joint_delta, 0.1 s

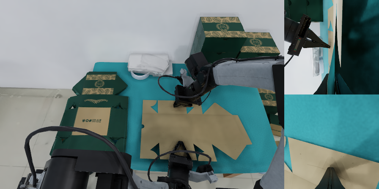R joints 23 113 67 -31 -23 20, 333 -97 16, 4 44 -90, 10 -90 -43, 0. L joints -91 128 64 7 -73 30, 157 -99 43, 96 -16 -24, -25 -2 -97, 8. Camera -22 6 623, 55 5 -83, 5 -100 -3

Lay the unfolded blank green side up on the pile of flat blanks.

R503508499495509500500 L510502492505514513499
